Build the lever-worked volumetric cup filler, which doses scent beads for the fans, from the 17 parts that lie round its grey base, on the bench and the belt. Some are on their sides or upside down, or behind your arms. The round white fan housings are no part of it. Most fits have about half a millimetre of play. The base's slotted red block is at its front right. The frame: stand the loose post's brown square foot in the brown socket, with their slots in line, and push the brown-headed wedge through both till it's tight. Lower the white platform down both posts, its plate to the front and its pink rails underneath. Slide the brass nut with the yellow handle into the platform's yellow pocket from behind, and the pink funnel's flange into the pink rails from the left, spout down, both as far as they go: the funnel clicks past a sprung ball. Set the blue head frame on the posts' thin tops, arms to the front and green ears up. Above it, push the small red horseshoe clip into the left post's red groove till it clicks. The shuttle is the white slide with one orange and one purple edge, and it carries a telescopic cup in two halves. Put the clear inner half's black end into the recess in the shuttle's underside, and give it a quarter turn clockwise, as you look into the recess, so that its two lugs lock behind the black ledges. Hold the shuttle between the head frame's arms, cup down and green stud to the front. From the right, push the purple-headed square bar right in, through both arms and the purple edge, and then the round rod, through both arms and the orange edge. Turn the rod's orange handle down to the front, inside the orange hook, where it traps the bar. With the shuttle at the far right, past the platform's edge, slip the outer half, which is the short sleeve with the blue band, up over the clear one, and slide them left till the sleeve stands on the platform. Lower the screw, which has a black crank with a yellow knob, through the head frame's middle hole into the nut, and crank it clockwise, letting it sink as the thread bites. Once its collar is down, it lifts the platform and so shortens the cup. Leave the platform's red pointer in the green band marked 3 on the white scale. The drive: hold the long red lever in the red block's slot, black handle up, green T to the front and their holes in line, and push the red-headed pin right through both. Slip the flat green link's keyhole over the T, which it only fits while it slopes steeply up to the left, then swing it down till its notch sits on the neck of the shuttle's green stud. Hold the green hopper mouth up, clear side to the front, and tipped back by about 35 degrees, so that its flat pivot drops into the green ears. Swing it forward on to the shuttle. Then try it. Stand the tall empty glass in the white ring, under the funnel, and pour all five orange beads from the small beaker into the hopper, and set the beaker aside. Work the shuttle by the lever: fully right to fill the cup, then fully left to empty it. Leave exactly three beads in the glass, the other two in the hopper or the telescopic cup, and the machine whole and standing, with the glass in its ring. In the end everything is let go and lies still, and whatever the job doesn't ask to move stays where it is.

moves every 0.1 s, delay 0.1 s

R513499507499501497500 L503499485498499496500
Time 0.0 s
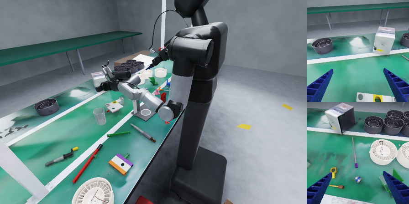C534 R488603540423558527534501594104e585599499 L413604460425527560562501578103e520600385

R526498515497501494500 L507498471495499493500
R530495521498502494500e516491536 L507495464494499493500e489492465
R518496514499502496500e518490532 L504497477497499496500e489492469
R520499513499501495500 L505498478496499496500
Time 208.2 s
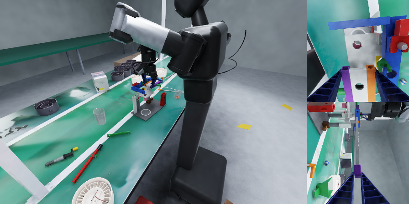C534 R558606534407500462500400499014e630546539 L492608459495599491425502567065e469511409

R498500497
R497500496
R497500496
R498500498
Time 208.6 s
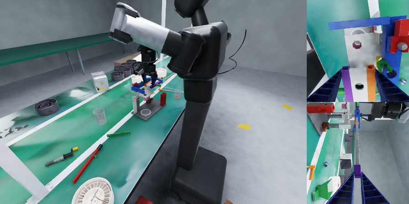C534 R557607532407500462500400499014e630545539 L492608459495599491425502567065e469511409

R498500497
R497500496
R496499495
R498499497
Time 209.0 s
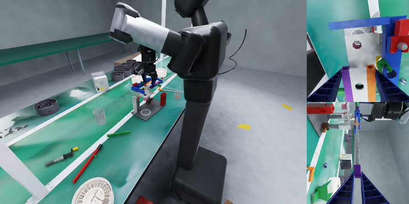C534 R556607531407500462500400499014e630545539 L492608459495599491425502567065e469511409

R498500497
R497500496
R497500495
R498500497
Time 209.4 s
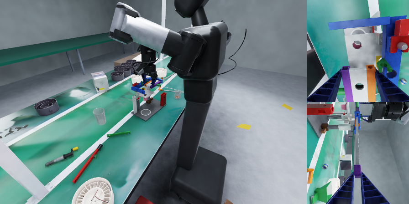C534 R555607529407500462501400498014e630545539 L492608459495599491425502567065e469511409

R498500497
R497500496
R497500495
R498500497
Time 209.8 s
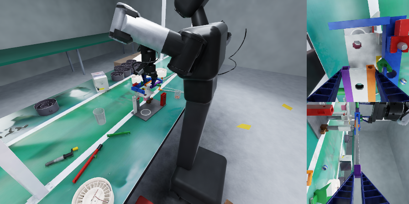C534 R554607528407500462501400498014e630545539 L492608459495599491425502567065e469511409

R498500497
R497500496
R497499495
R498500497
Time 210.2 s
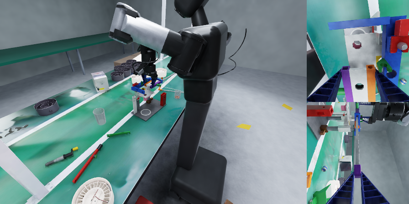C534 R552607526407500462501400498014e630545539 L492608459495599491425502567065e469511409

R498500497
R497500496
R497500495
R498500497
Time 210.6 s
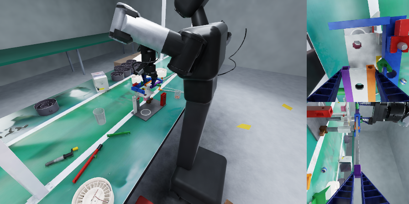C534 R551607525407500462501400498014e630544539 L492608459495599491425502567065e469511409

R498500497
R498500496
R497500496
R497500496
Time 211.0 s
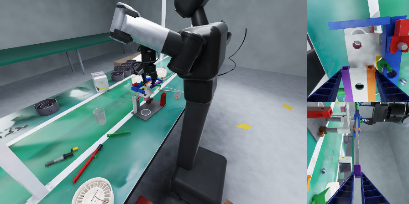C534 R550606524407500462501400498014e630544539 L492608459495599491425502567065e469511409

R497500496
R497501496
R498501496
R497501495499500500490
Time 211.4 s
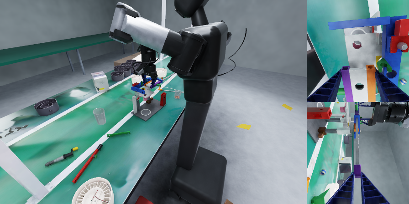C534 R549606522407500462501400499014e630545539 L492608459495599491425502567065e469511409

R497501495497500501490
R497500495
R497500496
R497499496
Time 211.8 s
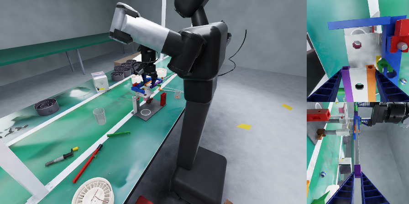C534 R548607520407499462501400501014e630546538 L492608459495599491425502567065e469511409

R496499495
R496499495
R496499495
R496499494500500500490
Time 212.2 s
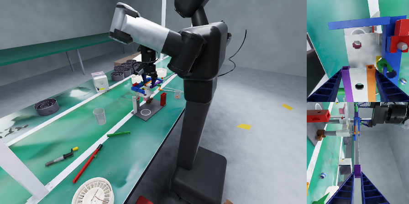C534 R546607519407499462501400500014e630546538 L492608459495599491425502567065e469511409

R496499494502500499490
R496499495
R497500495
R497501495
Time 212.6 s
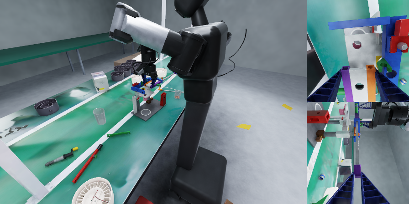C534 R545606517407500462501400499014e630545538 L492608459495599491425502567065e469511409

R498501497499501500490
R498501497498501501490
R497500496
R496499495
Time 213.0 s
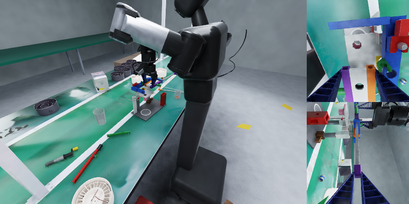C534 R544607515407499463501400500014e631546538 L492608459495599491425502567065e469511409

R497499496500499500490
R497499496
R496499495
R496499495
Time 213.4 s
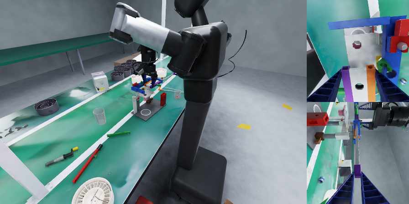C534 R542607514407499462501400500014e631546538 L492608459495599491425502567065e469511409

R497500496
R497500496
R497499495
R496499494
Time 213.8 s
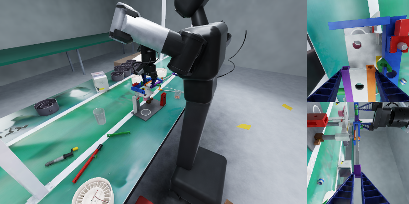C534 R541607512407499462501400500014e631547538 L492608459495599491425502567065e469511409

R497500496
R497500496
R497500495
R496499494
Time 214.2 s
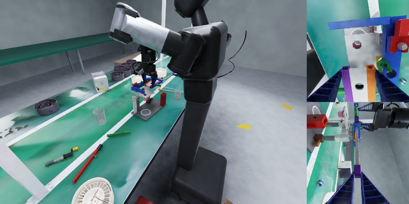C534 R540607511407499462501400500014e631547538 L492608459495599491425502567065e469511409

R497499496
R497500496
R497500495
R496500495
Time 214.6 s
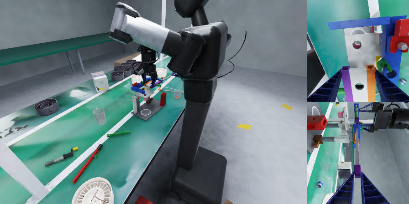C534 R539607509407499462501400500014e631548537 L492608459495599491425502567065e469511409

R497499496
R497499496
R497500495
R496500494
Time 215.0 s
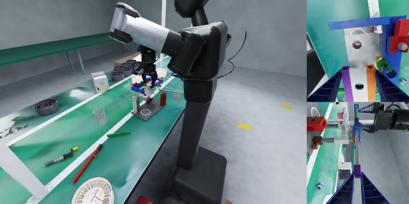C534 R538607508407499462501400500014e631548537 L492608459495599491425502567065e469511409

R497499496
R497499496
R497500495
R496500495
